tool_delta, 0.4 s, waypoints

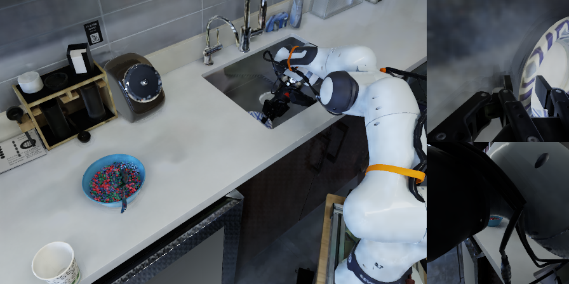R 221 997 1052, -45 85 -26, -75 -52 -40, 33. Camera 1022, 0 73 68, 100 0 0

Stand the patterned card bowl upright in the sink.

R497500498500499499499
